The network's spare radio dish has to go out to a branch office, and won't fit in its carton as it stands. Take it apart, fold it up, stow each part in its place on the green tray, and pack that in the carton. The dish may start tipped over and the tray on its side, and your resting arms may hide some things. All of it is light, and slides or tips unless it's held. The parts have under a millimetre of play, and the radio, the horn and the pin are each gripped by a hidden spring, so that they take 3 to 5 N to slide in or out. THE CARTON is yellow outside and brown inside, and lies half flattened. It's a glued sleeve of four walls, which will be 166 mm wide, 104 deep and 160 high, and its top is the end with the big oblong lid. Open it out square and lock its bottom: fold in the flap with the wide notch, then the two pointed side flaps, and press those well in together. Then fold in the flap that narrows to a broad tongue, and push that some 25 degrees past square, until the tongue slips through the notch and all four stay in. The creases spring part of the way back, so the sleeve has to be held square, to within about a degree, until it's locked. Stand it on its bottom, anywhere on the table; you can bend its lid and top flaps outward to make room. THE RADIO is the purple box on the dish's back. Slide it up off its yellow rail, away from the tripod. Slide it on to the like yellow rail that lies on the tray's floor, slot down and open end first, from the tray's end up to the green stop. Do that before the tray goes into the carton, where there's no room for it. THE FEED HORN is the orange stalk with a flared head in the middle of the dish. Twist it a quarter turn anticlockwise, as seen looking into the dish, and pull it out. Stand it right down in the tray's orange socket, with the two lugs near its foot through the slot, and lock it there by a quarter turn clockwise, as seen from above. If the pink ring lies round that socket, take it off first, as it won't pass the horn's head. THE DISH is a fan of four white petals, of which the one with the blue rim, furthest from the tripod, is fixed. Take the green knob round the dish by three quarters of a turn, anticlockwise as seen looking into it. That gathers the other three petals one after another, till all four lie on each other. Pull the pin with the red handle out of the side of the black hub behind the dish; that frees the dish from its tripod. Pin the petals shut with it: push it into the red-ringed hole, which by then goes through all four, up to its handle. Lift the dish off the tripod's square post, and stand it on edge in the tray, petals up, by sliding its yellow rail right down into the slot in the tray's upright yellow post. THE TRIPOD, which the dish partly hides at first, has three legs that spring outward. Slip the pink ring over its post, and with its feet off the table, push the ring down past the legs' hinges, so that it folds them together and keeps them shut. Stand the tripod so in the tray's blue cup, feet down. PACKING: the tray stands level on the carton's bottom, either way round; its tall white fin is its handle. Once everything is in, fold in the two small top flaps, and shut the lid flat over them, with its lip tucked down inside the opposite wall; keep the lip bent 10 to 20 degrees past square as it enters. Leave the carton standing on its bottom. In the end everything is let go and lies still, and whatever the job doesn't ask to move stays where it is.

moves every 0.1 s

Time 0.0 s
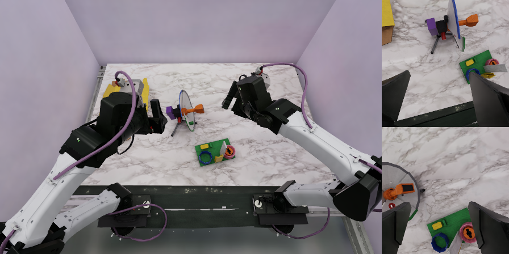C561 R542656360494563578593532481087 L468640337530554579595474482087

R500513489493502504487 L502508503490500495461
R500526478485505508487 L505516505481499489461
R501542465473510512490 L502521512469493483472
R503552455464515514500 L503520517462487479500
R504553457460519514500 L504512518460483476500
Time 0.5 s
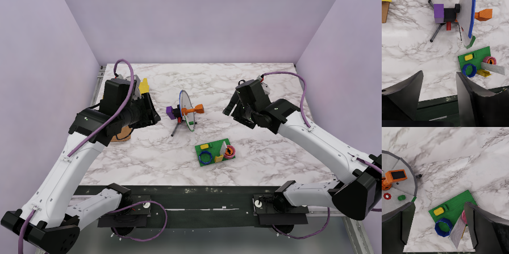C561 R542665353492577563587536467075 L466649343528572563592462503048

R505551461460521512500 L504508516461480475500
R505547466461523510500 L504505513462477475500
R504541469464524509500 L504501511463475475500
R503537470466525508500 L505500512463474475500
R503535471468525506500 L504502512463473475500
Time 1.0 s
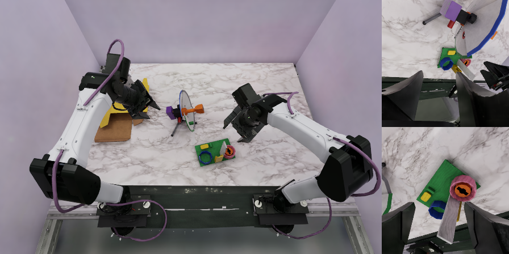C561 R544682343495596526570522432075 L464655353533588535573453550048

R502533470471524505500 L503502514465473476500
R503533469473523504500 L502502516467473477500
R503529470478519502500 L502502517468473478500
R504525473481516501500 L501503518469473478500
R503516481487510500500 L500504518469472478500
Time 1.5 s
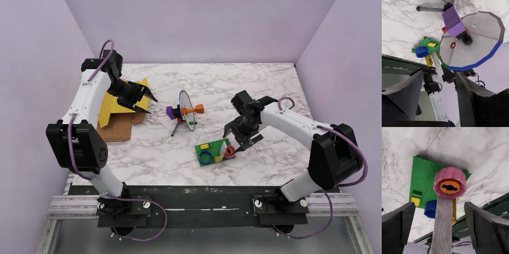C561 R544692336493600503552506415075 L461661362546588514539466586048

R503509486491507500500 L500505518469472478500
R503505490494504499500 L502503518471473478500
R504504490495503499500 L504501518473475479500
R505504491495502498500 L505497514478480482500
R505504490495502498500 L505494512482484485500
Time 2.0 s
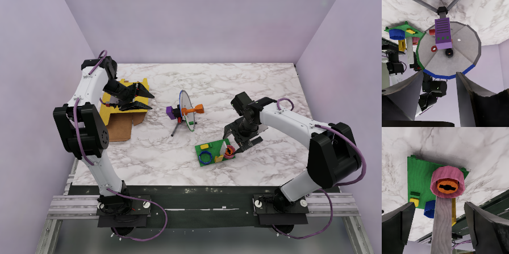C561 R543693335493600500549504413075 L459667370559580504506490599048

R505504491496502498500 L505491507488490489500
R504503493496501499500 L506489503492494492500
R503502495 L506489499494496494500
L505489498495497495500
L505490497496498495500
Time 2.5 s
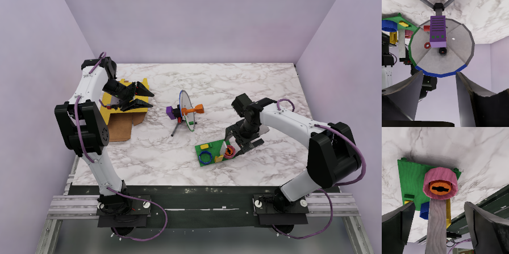C561 R545694333494600497548500412075 L459667372562578504500495600048

L505490497496499495500
L504491498497499496500
L503494498498499497500
L501498499
hold
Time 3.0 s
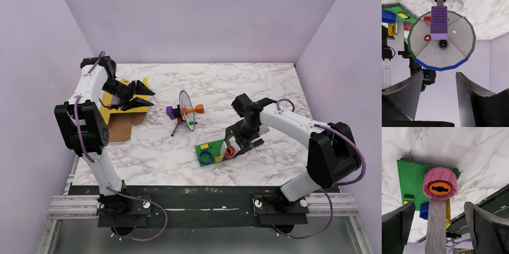C561 R545694333494600496548500412075 L460664372566575503498498600048

hold
L500502500
L500502500
L500502500
L499502500
L499502500
L499502500
L500502500
L500502500
L500502500
L500502500
L499502500
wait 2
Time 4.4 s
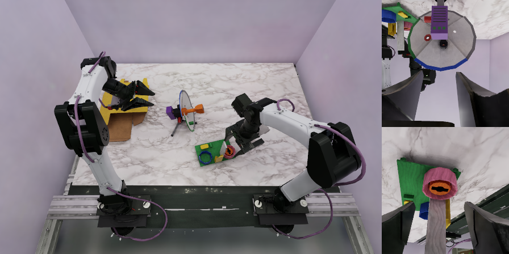C561 R545694333494600496548500412075 L460664371566575503498498600048

hold
R498507500
R497513499
R498513499
R499516498
R498515499
R498516498
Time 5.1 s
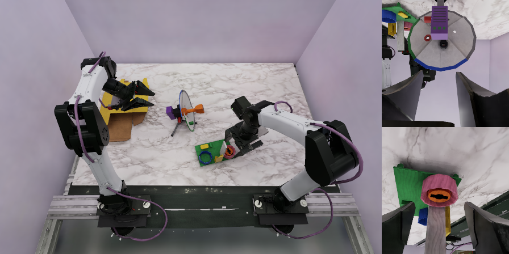C561 R545698333494600496548499412075 L460664371566575503498498600048

R497515499
R497512499
R497511499
R497511498
R498512498
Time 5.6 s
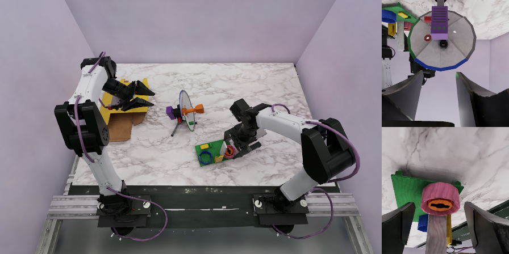C561 R544702333494600497549500413075 L460664371566575503498498600048

R498510498
R498507498
R498504498
R498503498
R499503497
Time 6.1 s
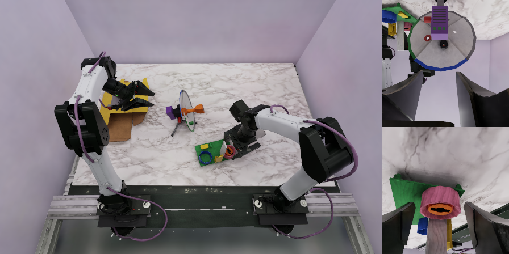C561 R544704333494600497549500413075 L460664371566575503498498600048

R499503496
R499502497
R499501498
hold
R500500500500501500460
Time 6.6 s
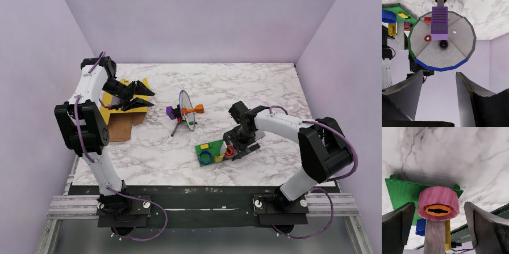C561 R544704332494600496548500412070 L460664371566575503498498600048

R500500500500500500460
R500499500500500500460
R500499500500500500460
R500499500500500500460
R500499500500500500460
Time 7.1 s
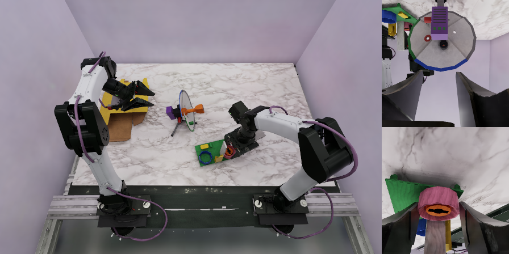C561 R544704332494600496548500412058 L460664371566575503498498600048

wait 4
R502490497499500499490
R505480492497500498490
R505471493497499498490
R503462496
R503460498500496500490
R505463497499494500490
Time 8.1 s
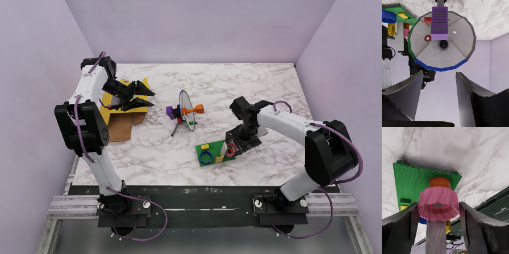C561 R544696331495600494548498413058 L460664371566575503498498600048

R511463491498490499490
R514460487497487499490
R521453478497482499490
R527447470497479499490
R530448457498477500490
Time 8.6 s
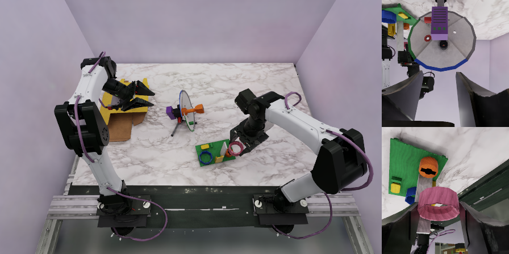C561 R548682327496600493562497421058 L460664371566575503498498600048

R532450447499475500490
R522462442500475500490
R513473442501476500490
R506487454500481499490
R493500467499484498490
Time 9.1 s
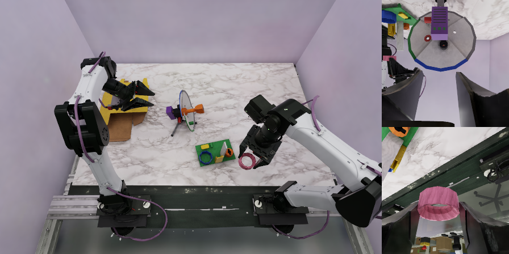C561 R552670310494600496579503439058 L460664371566575503498498600048

R480507479500486499490
R470511485501486500490
R463515495502488500490
R460517505502491501490
R456518512502492501490
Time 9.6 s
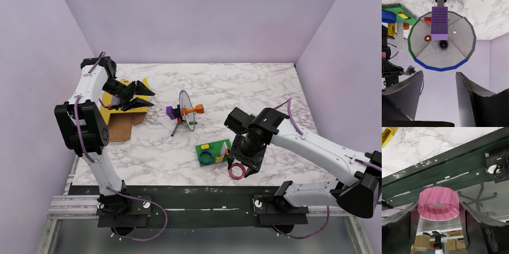C561 R542673302496600493590501456058 L460664371566575503498498600048

R464512513503495502490
R461508518504495503490
R459507520504495503490
R456509521503494502490
R455514523502494501490
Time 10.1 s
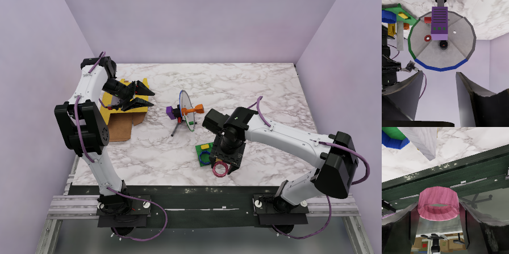C561 R527680307497600492594500465058 L460664371566575503498498600048

R456514524502494501490
R457512525502495501490
R458512526502495501490
R459512525502494501490
R464511523502494500490
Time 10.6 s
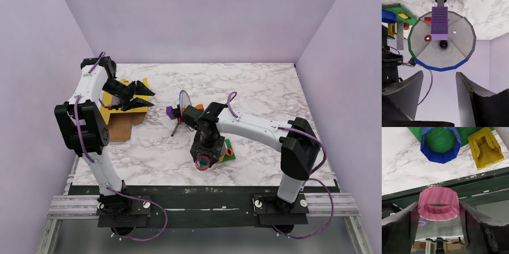C561 R511687315498600491595499468058 L460664371566575503498498600048

R465512523502494500490
R466513524502495500490
R475510519502496500490
R477511518501496499490
R478511518501496499490
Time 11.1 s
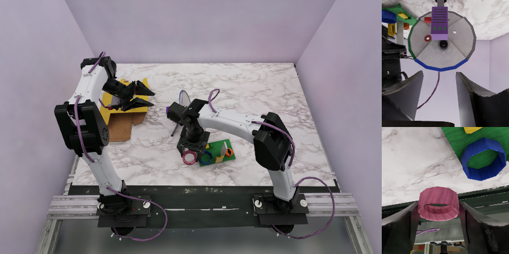C561 R499692323498600492596500471058 L460664371566575503498498600048

R473513523502496500490
R474517524502497499490
R480519520501497499490
R483520519501497499490
R492514513501497498490
